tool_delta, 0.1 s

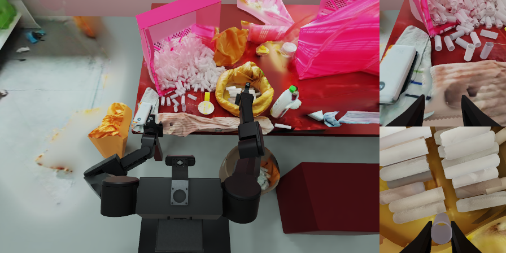R 337 1139 799, 12 88 45, 97 0 -25, 20. L -179 1069 612, 9 47 88, 99 0 -10, 40. Camera 1198, 0 88 48, 100 0 0

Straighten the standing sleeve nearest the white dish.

R504496498500500500487 L500500500500500500501
